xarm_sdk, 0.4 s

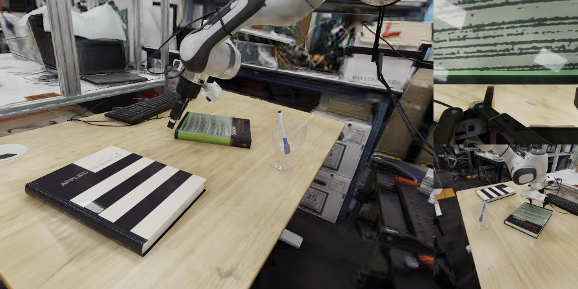R 800 -134 20, 30 11 -95, -35 94 0, 87. Camera 332 553 346, 36 -83 -43, -89 -44 11
arm.set_servo_cartesian([800.5, -133.9, 19.9, 179.9, 18.7, -159.5])
arm.set_gripper_position(848)

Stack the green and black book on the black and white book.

arm.set_servo_cartesian([796.7, -139.2, 11.7, 180.0, 15.7, -158.5])
